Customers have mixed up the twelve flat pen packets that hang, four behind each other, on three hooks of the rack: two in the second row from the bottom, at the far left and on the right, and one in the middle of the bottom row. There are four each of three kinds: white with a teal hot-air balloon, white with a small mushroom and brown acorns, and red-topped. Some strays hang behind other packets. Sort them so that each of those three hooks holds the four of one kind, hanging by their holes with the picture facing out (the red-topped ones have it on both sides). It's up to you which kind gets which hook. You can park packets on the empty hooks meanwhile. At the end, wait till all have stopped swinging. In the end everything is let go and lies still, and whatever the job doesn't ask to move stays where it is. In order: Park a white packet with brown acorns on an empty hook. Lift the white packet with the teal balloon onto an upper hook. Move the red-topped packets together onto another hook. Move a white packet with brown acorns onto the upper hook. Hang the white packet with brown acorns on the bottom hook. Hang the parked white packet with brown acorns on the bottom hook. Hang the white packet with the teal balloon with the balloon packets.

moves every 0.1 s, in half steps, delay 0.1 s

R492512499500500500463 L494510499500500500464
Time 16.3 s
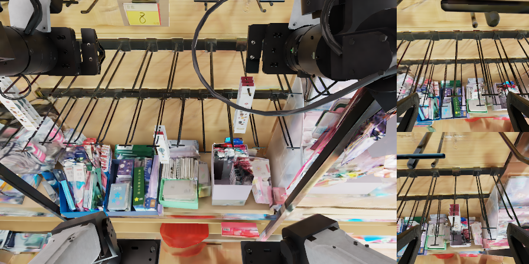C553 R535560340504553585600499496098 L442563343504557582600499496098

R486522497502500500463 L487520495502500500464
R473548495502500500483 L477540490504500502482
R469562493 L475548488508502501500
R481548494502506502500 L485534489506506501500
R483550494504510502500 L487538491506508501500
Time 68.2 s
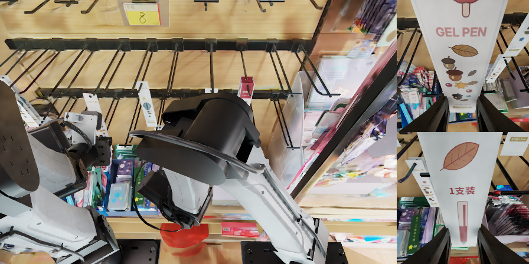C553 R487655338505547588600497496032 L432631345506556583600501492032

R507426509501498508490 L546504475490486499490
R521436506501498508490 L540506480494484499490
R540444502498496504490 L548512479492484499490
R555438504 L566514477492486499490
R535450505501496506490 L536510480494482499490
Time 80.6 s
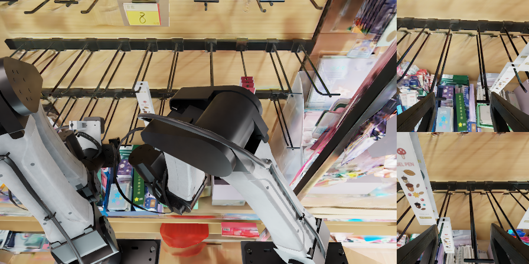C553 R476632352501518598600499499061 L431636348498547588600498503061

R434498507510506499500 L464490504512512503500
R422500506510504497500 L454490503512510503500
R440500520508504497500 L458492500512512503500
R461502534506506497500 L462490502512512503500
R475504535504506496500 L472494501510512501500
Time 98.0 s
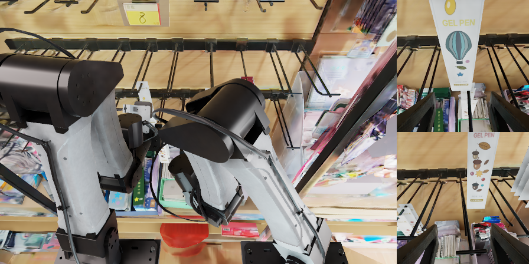C553 R501639348506526596600499494061 L460634361504543590600500496062

R520478542498490502500 L496518521500496500500
R512484539498490500500 L496518519
R498482536502492502500 L496514519502498500500
R490478535506492503500 L496510519
R487480529506494503500 L494514517502498500500
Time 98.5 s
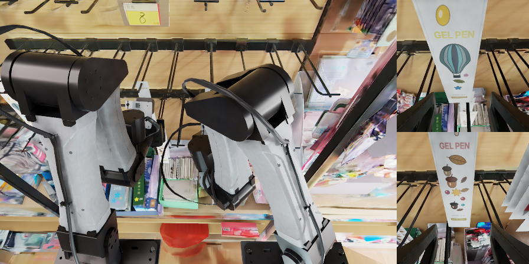C553 R508638356506529596600497495061 L461635365504541591600500496062

R492486523506496503500 L493512515
R494490519504498502500 L493516511
R498494516 L493514511
R500494516504498502500 L493514511500498500500
R500498516 L493514511
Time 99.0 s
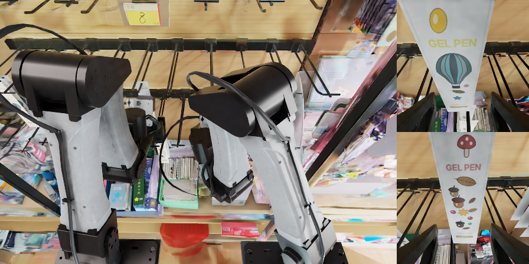C553 R506636361504526596600499497061 L461635368504539592600500496062

R499498510 L492514505
R497494506 L492512503
R498492502 L492512501
R498492502 L492512501
R498494502 L492512501
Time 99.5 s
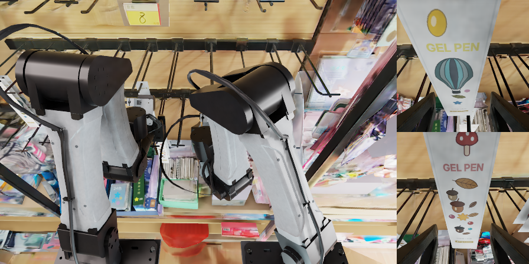C553 R506637363503526597600499497061 L461635370504538592600500496062

R500492502 L492512501
R500494502 L494510501
R500494500 L498504500
hold
hold
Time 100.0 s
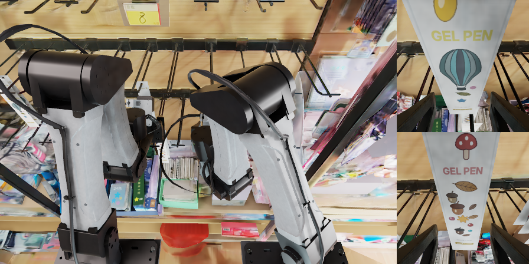C553 R506636363503525597600499497061 L460637370502539592600500497062

hold
R500498500500500500460 L502500500500500500460
R500500500500500500460 L506500499500502500460
R500500500502500500460 L506500499500502500460
R500500500500500500468 L504500500500502500469
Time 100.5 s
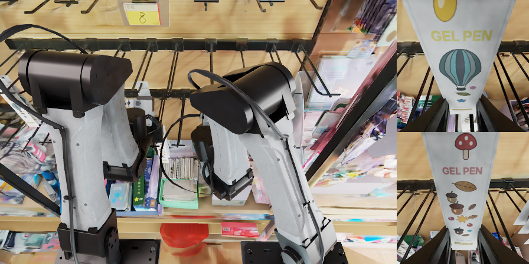C553 R506636363503525597600500497032 L460637370502539592600500497032

R499504492496500498468 L505498489500502500469
R496506482492500499468 L504496479500500498469
R495500474490500499490 L503498466494500499490
R499496466488500501490 L501502454488500499490
R500494462488500503490 L501496454488500499490
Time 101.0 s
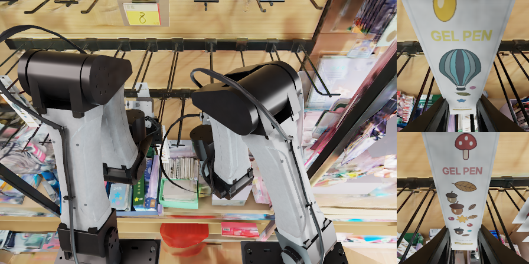C553 R506636362503527596600499497032 L460637368502539592600500497032

R500494460488502503490 L503496453488502499490
R500492462488502503490 L506494455488502499490
R500488460488502505490 L507492455486502497490
R498484460494502505490 L507490455488500497490
R498482458 L506486457490500497490
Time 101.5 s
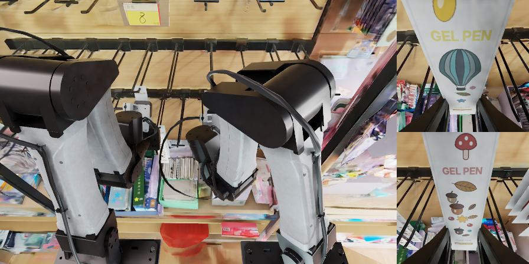C553 R506635356502537593600498498032 L459636360502549587600501497032

R501484452496504502490 L506484457492500497490
R503484445494504501490 L504482457496498496490
R480494440494502503490 L504484455494498497490
R460506440496504504490 L501490454492498497490
R467510453498508504490 L502490464
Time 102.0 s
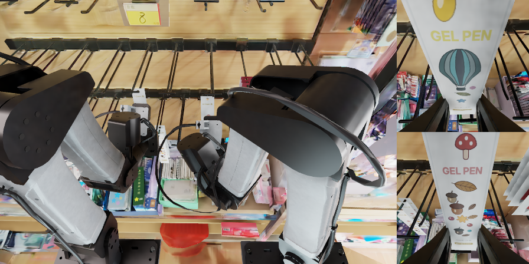C553 R504634347501542591600497500032 L460634354503554584600501496032

R465518473507512509490 L500496458494498499490
R462534486509512509490 L493504448488498499490
R460558482506510503490 L488500445488498497490
R477540488506510503490 L492496463496498496490
R483542494509510505490 L472498477
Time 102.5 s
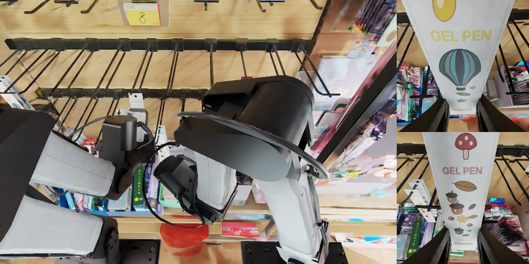C553 R494643339500544590600498501032 L459632346503559580600501496032

R485554495508508503490 L444508480496498498490
R485578491506506497490 L430510479
R493556491504506498490 L460510480496508500490
R495552492506506497490 L465508488500514500490
R491554495506506501490 L455510493502514500490
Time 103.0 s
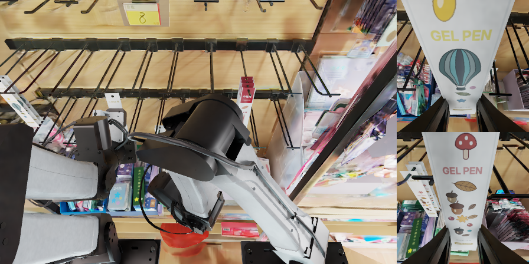C553 R490655338500542591600500500032 L446631345498559580600500503032

R493574493506504497490 L439510496504512502490
R499554492504504498490 L468508497504514500490
R503550494504506498490 L466498505508516501490
R500550496506506499490 L453492513512514501490
R499564494506504497490 L435492517512512501490
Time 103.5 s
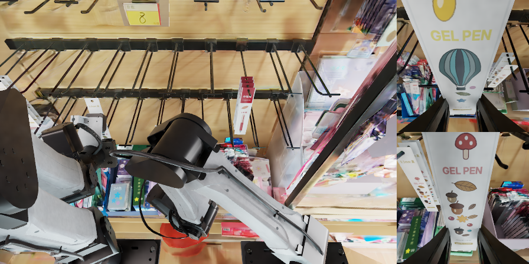C553 R487667339501541591600501499032 L432634344497558581600500503032

R505548491504504496490 L461492514510514501490
R501544494506504495490 L463490510508516501490
R496546496506504499490 L450490507506514499490
R494560497506504497490 L432492507504512500490
R501544494504504496490 L458490506506512501490
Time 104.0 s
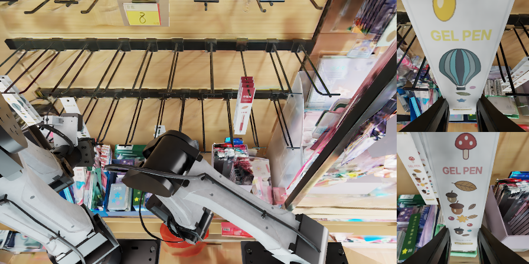C553 R485677339500540592600501499032 L419634345498556583600500503032

R479526494506504497490 L460490506506512501490
R453516497506504497490 L452494505504512500490
R436518499506504497490 L430492505504508500490
R459512496506504499490 L454490507506510501490
R465508495506506501490 L454490505506510501490
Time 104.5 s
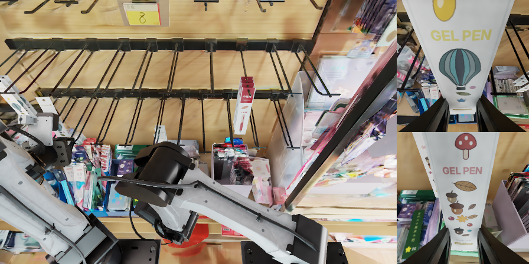C553 R475684340500539592600500500032 L403633346499555583600500502032

R465510495506506497490 L450494503506510499490
R449506497506506497490 L428492505506508499490
R463502496506504499490 L452490505506508501490
R480500500506506501490 L454490507506508501490
R493504507506506497490 L448492505506508499490
